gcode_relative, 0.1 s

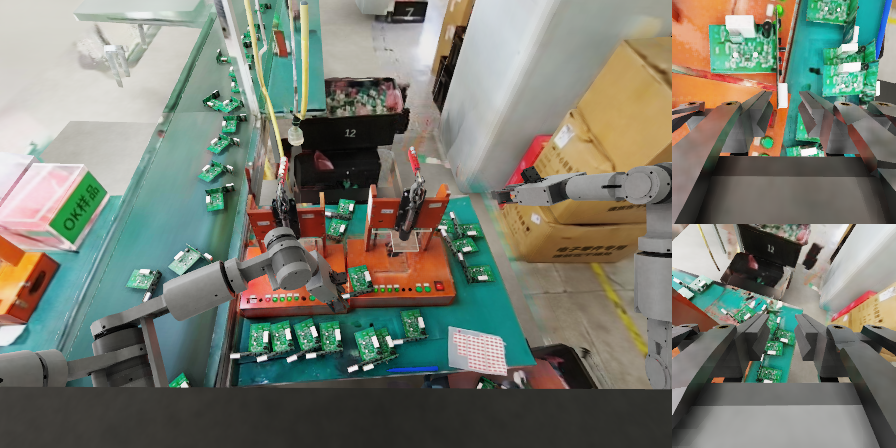R 660 -429 263, 64 10 -76, 31 -94 14, 29. L 456 -11 60, 7 -34 -94, -97 -22 1, 30. Base. Camera 106 0 885, 59 1 -81, 0 -100 -1

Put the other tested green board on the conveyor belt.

T1 G91 G1 X0.0 Y0.0 Z0.0 A0.0 B0.0 C0.0 S31.0
T2 G91 G1 X1.9 Y-0.3 Z0.8 A0.0 B-0.6 C-0.2 S0.0
